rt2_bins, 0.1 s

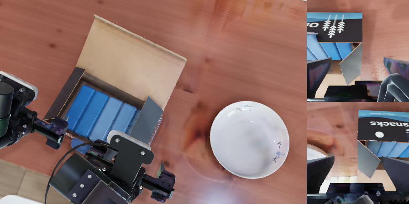R 233 57 111, 57 -8 -82, 13 99 -1, 88. L 267 273 112, 54 -10 -83, 17 99 0, 88. Camera 161 3 768, 28 9 -96, 30 -95 0

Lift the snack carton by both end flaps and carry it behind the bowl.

0 130 128 125 128 128 128 0 131 128 124 128 128 128 0
